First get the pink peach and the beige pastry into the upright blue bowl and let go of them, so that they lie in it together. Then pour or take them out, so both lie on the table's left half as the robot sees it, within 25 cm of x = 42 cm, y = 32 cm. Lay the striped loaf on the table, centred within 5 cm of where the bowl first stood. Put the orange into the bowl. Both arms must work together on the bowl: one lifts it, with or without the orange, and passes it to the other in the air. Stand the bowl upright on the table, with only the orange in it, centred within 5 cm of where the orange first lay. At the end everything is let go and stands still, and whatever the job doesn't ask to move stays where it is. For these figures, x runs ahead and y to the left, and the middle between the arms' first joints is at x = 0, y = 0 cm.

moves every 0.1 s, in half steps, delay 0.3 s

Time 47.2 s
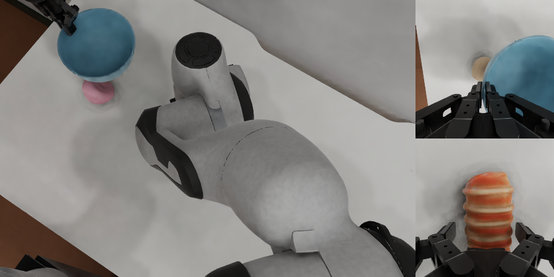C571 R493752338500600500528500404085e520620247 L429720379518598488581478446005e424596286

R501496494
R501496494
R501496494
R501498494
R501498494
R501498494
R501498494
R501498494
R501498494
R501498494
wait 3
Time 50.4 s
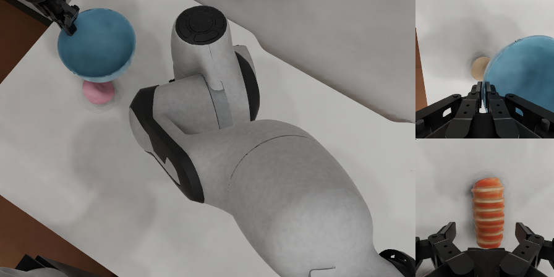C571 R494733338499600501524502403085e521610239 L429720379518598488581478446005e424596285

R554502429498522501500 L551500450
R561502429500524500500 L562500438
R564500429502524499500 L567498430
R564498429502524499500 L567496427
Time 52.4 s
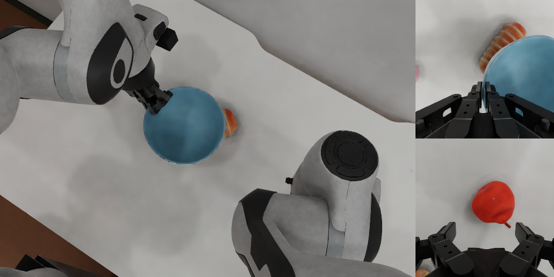C571 R539733289500600498475498403085e527591206 L473722336518598487581478446005e421588261

R504494502504504499500 L535502470
R498494508 L535502473
R499496510 L533502474
R499496510 L524500482
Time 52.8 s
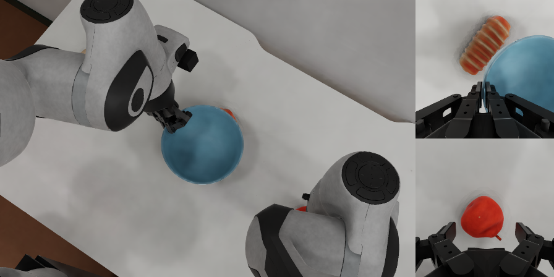C571 R544733283500600498470498405085e527590202 L480723328517598487581479446005e422588258

R498496508 L522500486
R499498506 L518500488
R498498504 L518500488
L520500487
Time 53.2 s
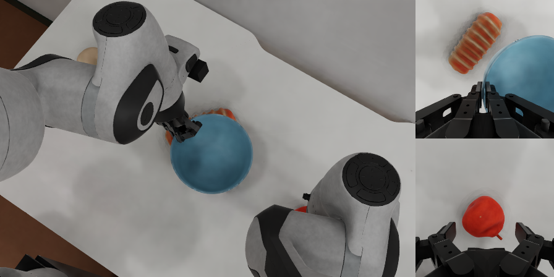C571 R544732284500600499470499405085e526590202 L484724324517598488581479446005e422588257

L520500487
L522500486
L518500491
L513498494
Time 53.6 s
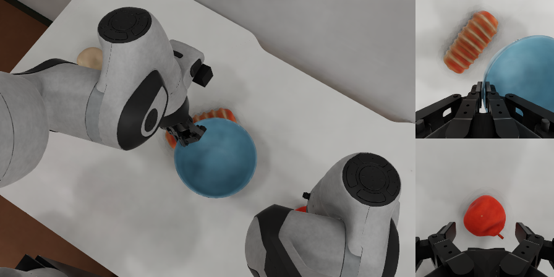C571 R544732284500600500469500405085e526590202 L486724322517598488581479446005e422588257

L509498499
L507498500
L507498500
L507498500
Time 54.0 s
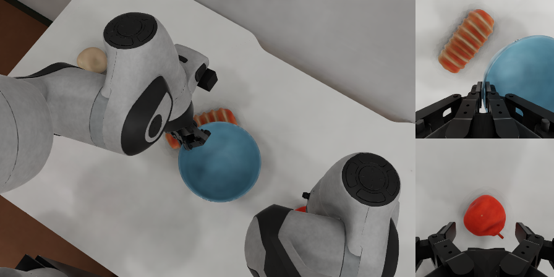C571 R544732284500600500469500405085e526590202 L487724321517598488581479446005e423588257

L506498501
L503498501
hold
hold
hold
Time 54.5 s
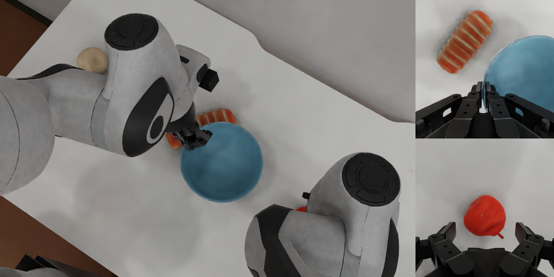C571 R544732284500600500469500405085e526590202 L488724321518598488581478446005e423588257

hold
hold
hold
hold
hold
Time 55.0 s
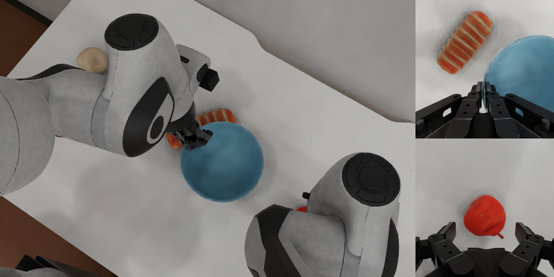C571 R544732284500600500469500405085e526590202 L488724321518598488581478446005e423588257

hold
R495520503500508500500
R488540508500514500500
R487560509500516500500
R486580507498514501500
R491586504498508501500
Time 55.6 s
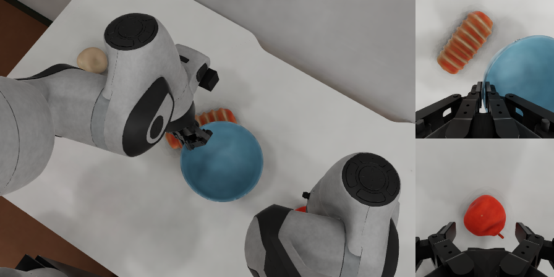C571 R544732284500600500467500406085e527590202 L488724321518598488582478446005e423588257

R495586503
R498572504
R501558504
R503538508499498498460
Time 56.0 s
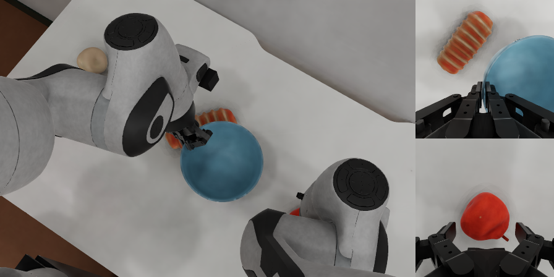C571 R542740285499600501460500408085e528592209 L488724321518598488582478446005e423588257

R504524509499498498460
R504516509499498498460
R504514507499498498460
R504514507499498498460
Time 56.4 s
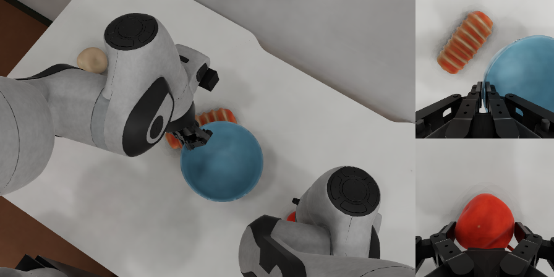C571 R542747284499600500460500408077e530595215 L488724321518598488582478446005e423588257

R504514507499498498460
R504514507499500498460
R503514505
R503512505
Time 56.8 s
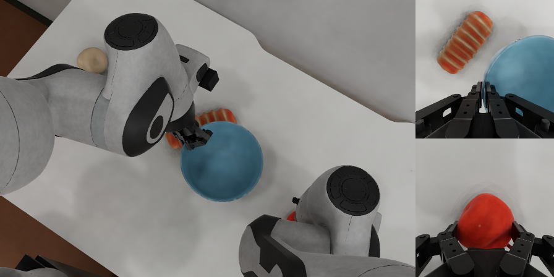C571 R542747284499600500460500408069e530595215 L488724321518598488582478446005e423588257

R503512505
R503512505
R502476506
R500442507
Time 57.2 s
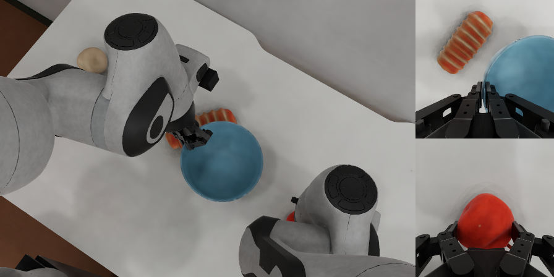C571 R542747285499600500460500408069e530595215 L488724321518598488582478446005e423588257

R497398507502498503490
R494360502503498508490
R488332493504496514490
R483320489507492517490
R467330493508490519490
R450344500509490521490
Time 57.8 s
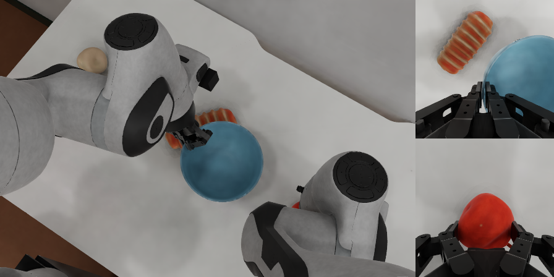C571 R543737288498600501459501409068e528592208 L488724321518598488582478446005e423588257

R431386512508490519490
R416422522506490520490
R404458529505490518490
R401480531502490518490
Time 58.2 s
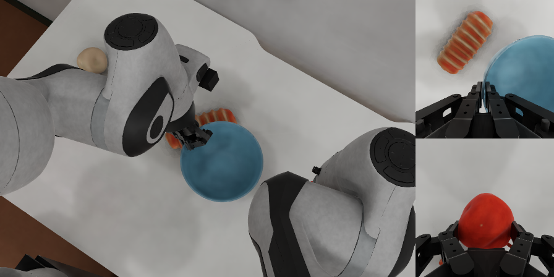C571 R540714291491599506460502408067e523588192 L488724321518598488581478446005e423588257

R403490535502490518490
R405496541502490518490
R408498546504492517490
R409500550504492517490
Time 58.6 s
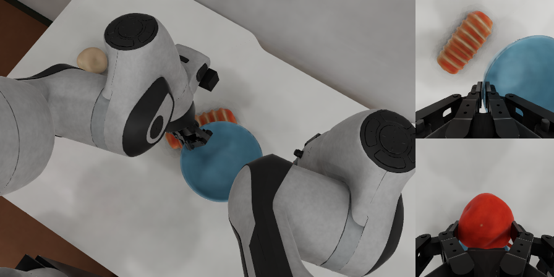C571 R530707296486599509462503407067e521588188 L488724321518598488581478446005e423588257

R411512551505492516490
R413522553507494517490
R423544546507494517490
R434558538507492517490
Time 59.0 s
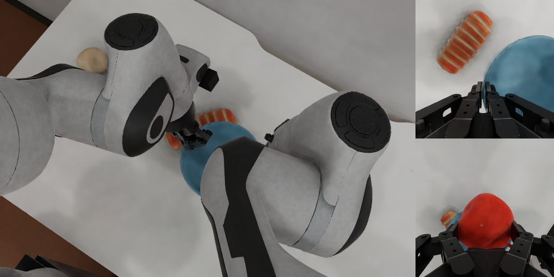C571 R517707303479597510465502406067e521588194 L488724321518598488581478446005e423588257

R455548527506492513490
R469548518505494508490
R475542514505494508490
R476538511505494508490
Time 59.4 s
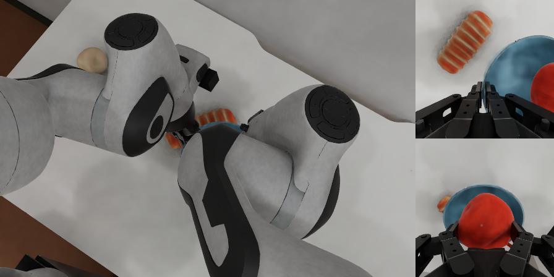C571 R507713309473595512465502406067e521590202 L488724321518598488581478446005e423588257

R478526510504494507490
R479522509505494504490
R481516508505496504490
R480514506505496504490
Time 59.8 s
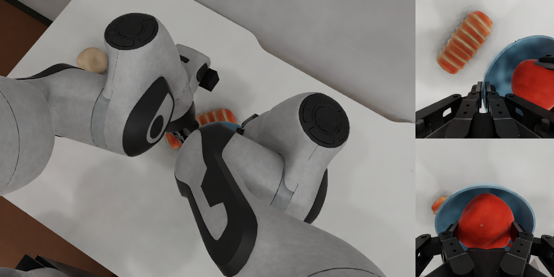C571 R505721310471595512466501406067e522592209 L488724321518598488581478446005e423588257

R482512505506496506490
R482510505506496506490
R483510504505496504490
R483510504505494504490
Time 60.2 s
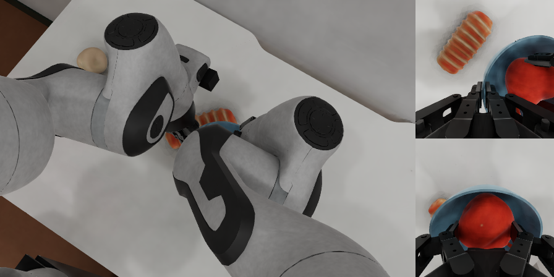C571 R505725311471595512466501406067e522593212 L488724321518598488581478446005e423588257

R483508504505494504490
R483504504503494505518
R485502503503496505518
R485502503503496505518
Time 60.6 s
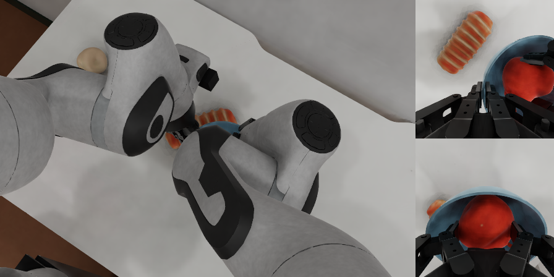C571 R504727311470595513466502406067e522594214 L488724321518598488581478446005e423588257

R485500503503496505512
R485498503505496504500
R488496503504496502500
R493494500
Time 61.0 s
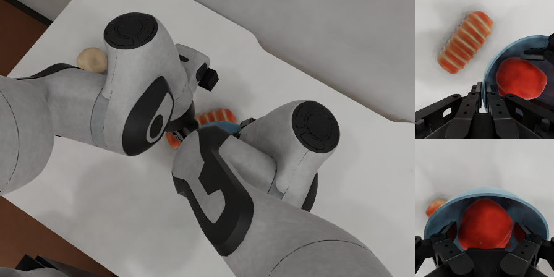C571 R504728311470595512466502406084e522594215 L488724321518598488581478446005e423588257

R497496499
R502496499
R503496498
R503496498
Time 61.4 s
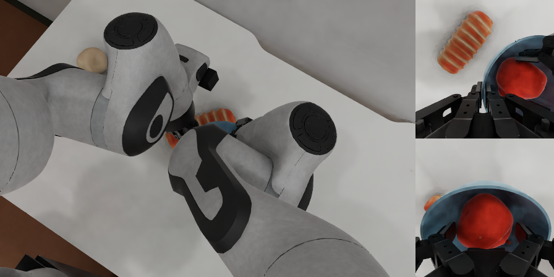C571 R502728312469594513468503405085e522595215 L488724321518598488581478446005e423588257

R503496498
R501498497
R501498497
hold
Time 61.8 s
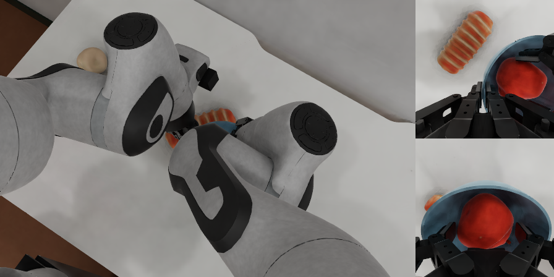C571 R502728312468594513468503405085e522595215 L488724321518598488581478446005e423588257

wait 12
R510472493502496499500
R518444491502492499500
R523434487506478494500
R523434485507464488500
R525444479509454485500
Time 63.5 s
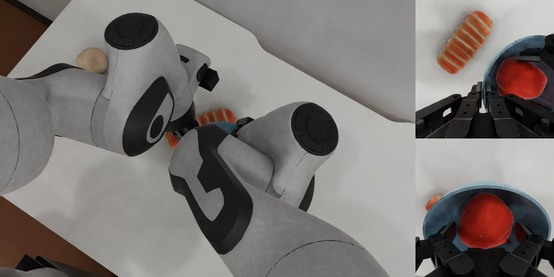C571 R502727312469594514468503405085e522594215 L488724321518598488581478446005e423588257

R524454475510450482500
R527464468510448482482
R529470464510446482482
R533478459510446482471
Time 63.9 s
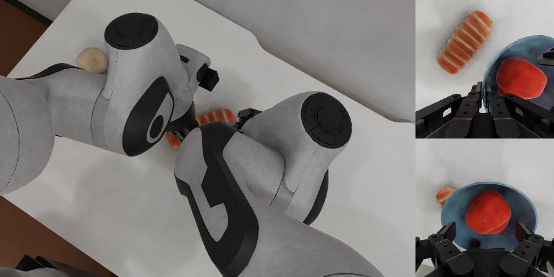C571 R505717311471595514484510402085e522591207 L488724321518598488581478446005e423588257

R535482455510448482481
R535488451510448482475
R534492449510448482485
R532502450511446481478
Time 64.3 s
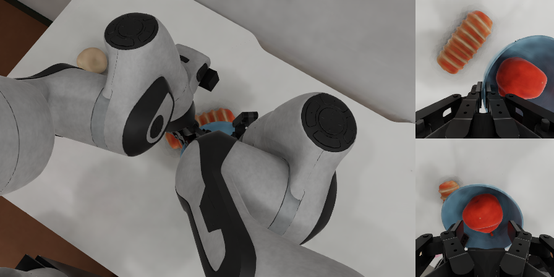C571 R508713307475596514512517402059e521589200 L488724321518598488581478446005e423588257

R533512455511446481486
R526524466513448480494
R518534481514450481500
R510540493512462485500
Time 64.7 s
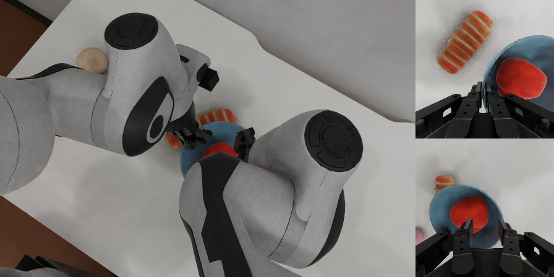C571 R512712302479597514535521409037e520588195 L488724321518598488581478446005e423588257

R502542503508472487500
R499538510506480491500
R495536515503488493500
R497536517502492496500
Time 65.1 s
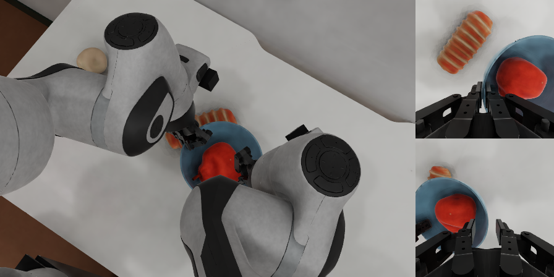C571 R515716297483597515559522422031e520588193 L488724321518598488581478446005e423588257

R495534518501494497500
R495534518
R495532518
R493532519
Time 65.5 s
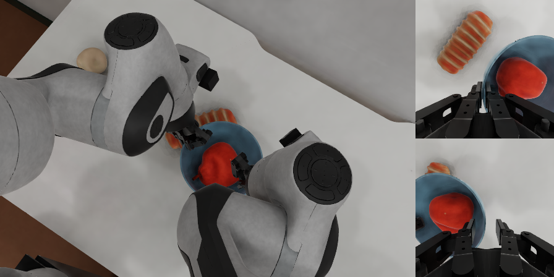C571 R515719297485598516563522426031e520588195 L488724321518598488581478446005e423588257

R495526518502498499469
R495520518502498499469
R495516518502498499472
R495512518502498499482
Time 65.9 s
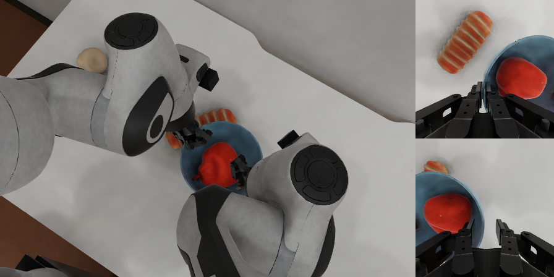C571 R514722297485598516564521426029e520589197 L488724321518598488581478446005e423588257

R497514514500498500492
R497514514500498500495
R496514512500498500495
R498514511500500500495
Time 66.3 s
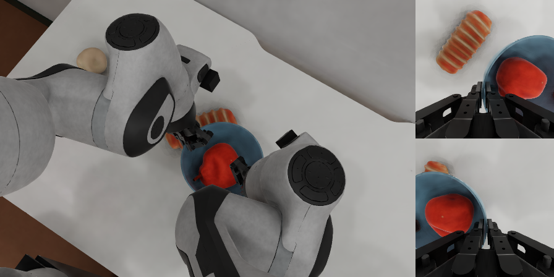C571 R514723297485598516564522427005e520589198 L488724320518598488581478446005e423588257

R498512508
R499510506 L504498499
R501506504 L504496499
R499506503 L504496499
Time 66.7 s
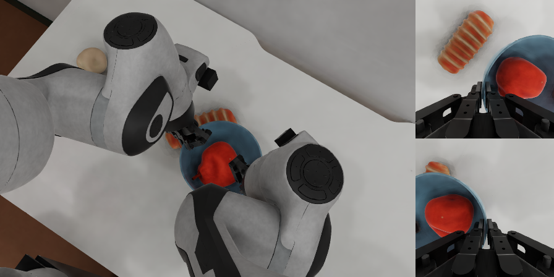C571 R514723298485598517565522427005e520589199 L488724321518598488582478447005e423588257

R499506503 L504496499
R499506503 L503496498
R499506503 L503496498
R499506503 L503496498
R498506504 L503496498
R498506504 L503496498
R497506502 L501498497
R497506502
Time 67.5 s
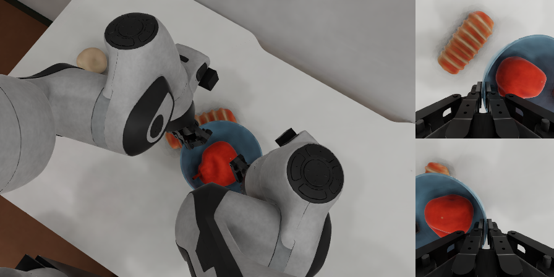C571 R514724299485598517564522427005e521589200 L488724321518598488582479446005e423588257

R497506502 L501498497500500500526
R495506503 L501496497500500500526
R495506503 L501496497500500500523
R499498506 L494502499498498501515
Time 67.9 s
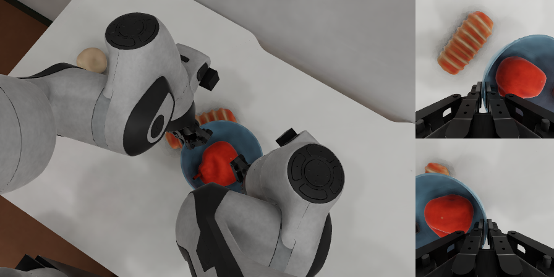C571 R514724299485598517564522427005e521589200 L488724321518598488582479446006e423588257

R500490507 L490506499497498502507
R503486508 L488510500
R505486504 L484480505
R504490499 L481452510
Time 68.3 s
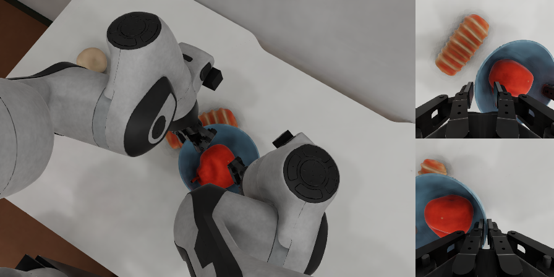C571 R513726298485598516565521427005e521590202 L490722321519598489581478445030e422588256

R504492495 L470426520
R503494493 L463408527
R500494493 L463416527
R518496481 L453428531
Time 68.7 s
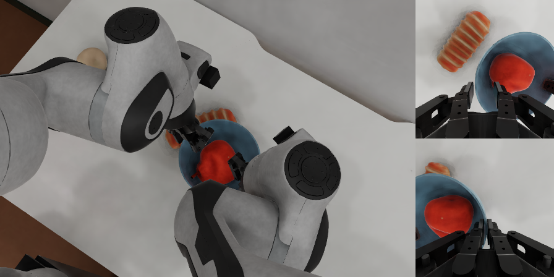C571 R514725300485597517565522427005e521590202 L488720321517598487581478445030e421588254

R534498468 L444440535
R556502454 L437448539
R568502443 L432450542
R574502437 L438456541
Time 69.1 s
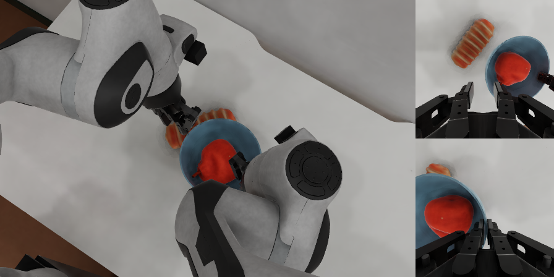C571 R515725300486597517565522427005e521590202 L482708325518598487581478446030e414587247

R573500436 L448460537
R569500433 L468474524
R567500434 L484486513
R565500436 L494496506
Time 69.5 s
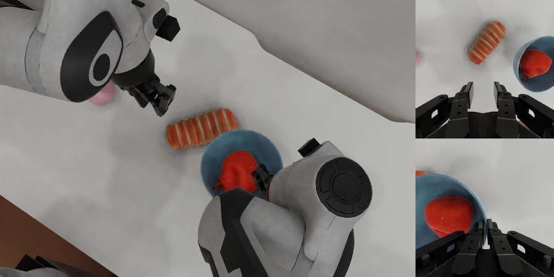C571 R525725294487598517565521427005e522589198 L473701331518598488582478447030e411588244

R564500437
R564500437
R565500438
R563506439
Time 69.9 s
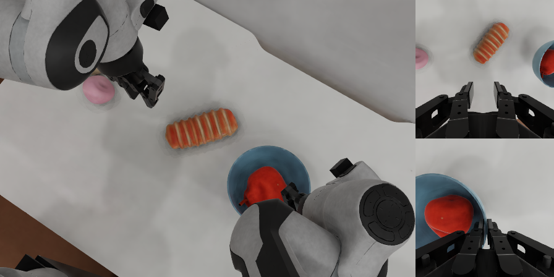C571 R537726286487598517565521427005e523588193 L470698333518598488582478447030e410588243

R561514441
R550530448
R535540458
R520538472
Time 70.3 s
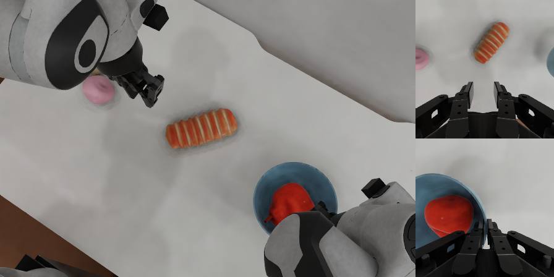C571 R548727278488598517565521427005e525588190 L469698333518598488581479446030e410588243

R512544485
R510548493
R508548497
R506542498
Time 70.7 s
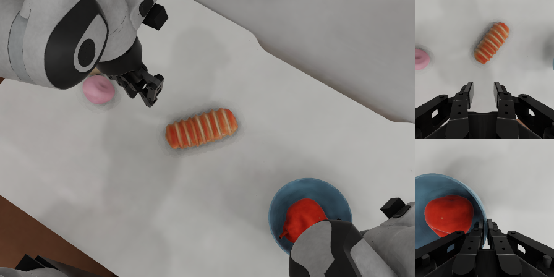C571 R554730272485598516565522427005e526588190 L469698333518598488581479446030e410588243

R503538501
R503534505
R502534506
R503532508
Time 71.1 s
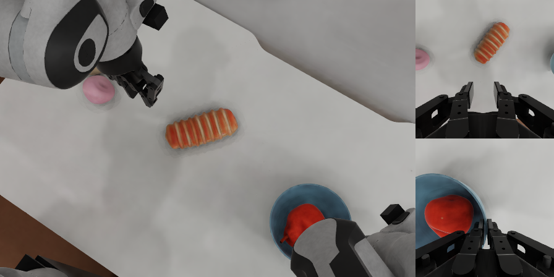C571 R555734271485598516565522427005e527588194 L469698333518598488581479446030e410588243

R504532509
R504530509
R504526509
R504522509
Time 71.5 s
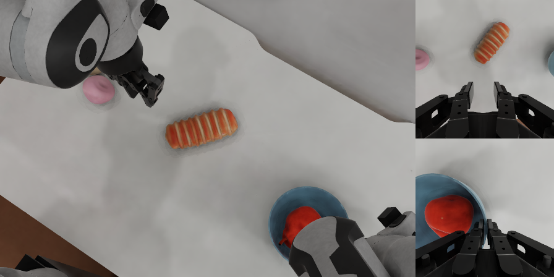C571 R554737270485597516565522427005e528589197 L469699333518598488581479446030e410588243

R504518509499500498526
R503518508499500498526
R502518506499502498524
R502518503499502498515
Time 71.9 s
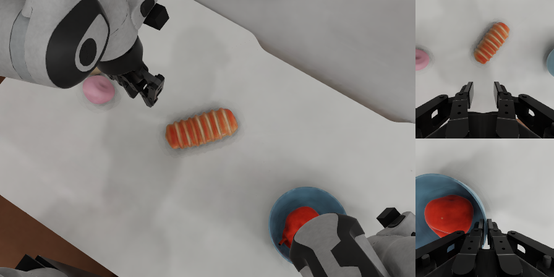C571 R555738271485597516565522427005e529589199 L469699333518598488581479446030e410588243

R501516504497502499506
R501512504
R501506504
hold
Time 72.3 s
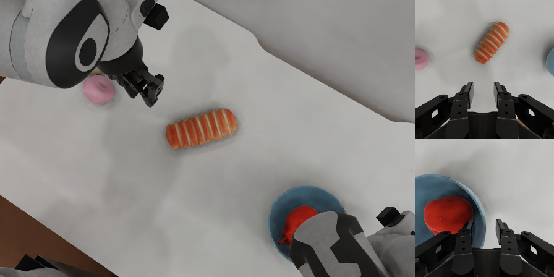C571 R555739271485598516565522427031e529590200 L469699333518598488581479446030e410588243

hold
R497496499
R497496499
R497496499
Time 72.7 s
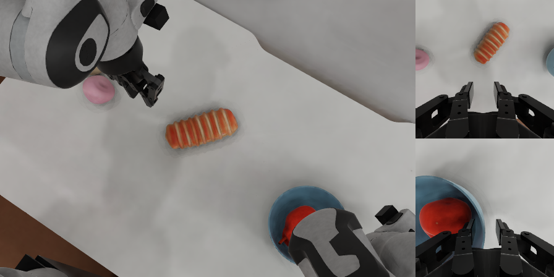C571 R555741272486598515565521427031e529590203 L469699333518598488581479446030e410588243

R497496499
R497496499
R497496499
R499496498
R499496498
R499496498
R499496498
R499496498
R499498496
R499498496
R499500496
